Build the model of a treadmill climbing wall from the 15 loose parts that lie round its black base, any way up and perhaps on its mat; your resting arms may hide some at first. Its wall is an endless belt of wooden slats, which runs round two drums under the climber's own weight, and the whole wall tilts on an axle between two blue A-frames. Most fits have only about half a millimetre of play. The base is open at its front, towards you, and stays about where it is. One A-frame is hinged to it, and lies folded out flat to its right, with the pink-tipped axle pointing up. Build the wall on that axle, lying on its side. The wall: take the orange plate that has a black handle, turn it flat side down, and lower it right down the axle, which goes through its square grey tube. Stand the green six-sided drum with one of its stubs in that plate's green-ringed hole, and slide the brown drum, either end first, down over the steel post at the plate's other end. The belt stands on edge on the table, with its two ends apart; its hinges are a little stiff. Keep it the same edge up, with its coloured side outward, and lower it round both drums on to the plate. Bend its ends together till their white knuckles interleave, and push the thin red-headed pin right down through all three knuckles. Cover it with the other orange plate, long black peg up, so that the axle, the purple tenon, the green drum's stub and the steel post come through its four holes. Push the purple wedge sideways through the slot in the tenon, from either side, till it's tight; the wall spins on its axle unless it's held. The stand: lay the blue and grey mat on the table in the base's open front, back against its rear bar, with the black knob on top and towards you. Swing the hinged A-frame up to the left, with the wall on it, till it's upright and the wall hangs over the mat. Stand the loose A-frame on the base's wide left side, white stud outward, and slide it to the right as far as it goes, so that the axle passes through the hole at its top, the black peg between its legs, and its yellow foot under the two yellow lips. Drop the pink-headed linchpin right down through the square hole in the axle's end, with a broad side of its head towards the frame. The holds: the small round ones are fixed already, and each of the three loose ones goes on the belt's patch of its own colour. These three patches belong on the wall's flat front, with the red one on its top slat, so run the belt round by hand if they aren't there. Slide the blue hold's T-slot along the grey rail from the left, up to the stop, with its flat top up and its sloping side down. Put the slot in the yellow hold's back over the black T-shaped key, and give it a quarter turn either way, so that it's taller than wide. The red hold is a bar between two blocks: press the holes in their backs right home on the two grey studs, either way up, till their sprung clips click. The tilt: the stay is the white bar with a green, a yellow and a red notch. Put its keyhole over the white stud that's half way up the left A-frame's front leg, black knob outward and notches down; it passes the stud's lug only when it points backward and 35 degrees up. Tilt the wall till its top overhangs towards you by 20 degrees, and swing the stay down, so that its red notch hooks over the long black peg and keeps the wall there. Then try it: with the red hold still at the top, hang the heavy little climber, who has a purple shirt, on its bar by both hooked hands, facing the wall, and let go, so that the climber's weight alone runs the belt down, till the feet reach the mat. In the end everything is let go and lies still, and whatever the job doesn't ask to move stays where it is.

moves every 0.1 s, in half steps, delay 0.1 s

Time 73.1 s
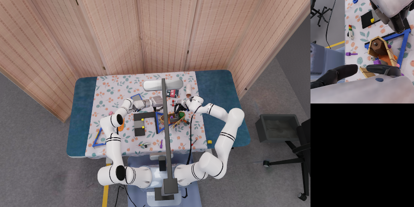C563 R532794382437566459504556583015e597711335 L506809395521587455585507552000e446719336

R502484493487516505495 L522544486500512506500
R503478484477524508495 L512560481499506503500
R504474482474526509500 L507544478
R504474482474526509500 L506520476
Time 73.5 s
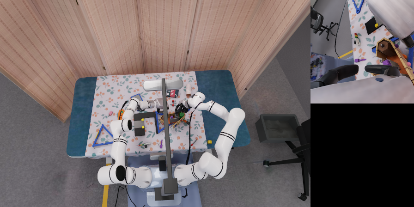C563 R532790379428557460512567573011e597709335 L511818393514587452588511546000e455731335

R502476482476528509492 L505500490
R504478482474528509492 L503494503
R504480482474526509500 L503498501
R505482483474528509500
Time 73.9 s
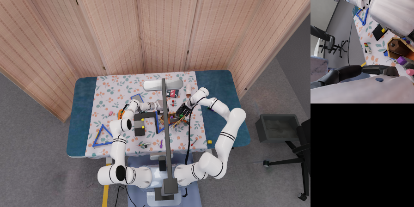C563 R532786375417544466519581556000e597709335 L511819391514586452588511546000e454730336

R504484482474526509500 L504500499
R504484482474526509500
R504486482474528509500
R505488483473526508500
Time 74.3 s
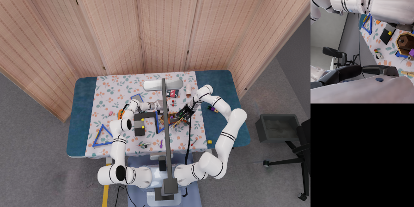C563 R533782372408532476522591535000e598709335 L511819392514587452588511546000e454730336

R503494490482514504500
R502494493487514505500
R500492489483518506500e505496496
R504494488483516506500
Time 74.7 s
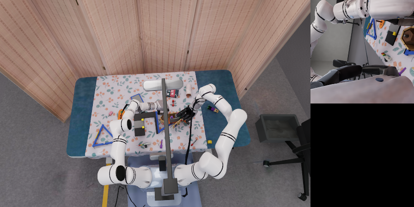C563 R533780369404525484522596520000e598710334 L511819392514586452588511546000e454730336

R505496490480520505500
R502494489477522506500
R503498490483516506500
R502500495492506503500
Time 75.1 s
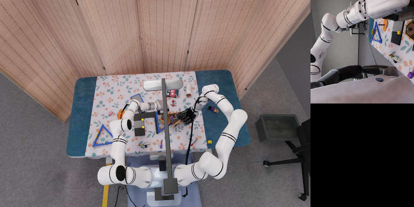C563 R533779367402519495519598503000e599711334 L511819391514586452588511546000e454730336

hold
hold
hold
hold
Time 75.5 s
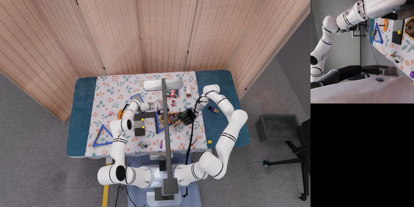C563 R533779367402518496518598501000e600712334 L511819391514586452588511546000e454730336

R500498494489512504500
R500496489477522508500
R504500486473526508500
R502500489473528508500
R502502489474526509500
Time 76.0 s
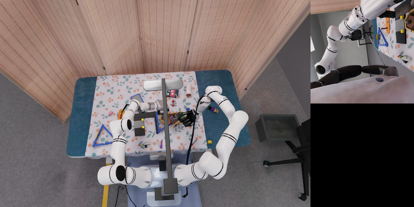C563 R533778365401514509512598484000e602714333 L511819391514586452588511546000e454730336

R504504488474526509500
R502504489473526508500
R502504489471526508500
R500508489472526510500
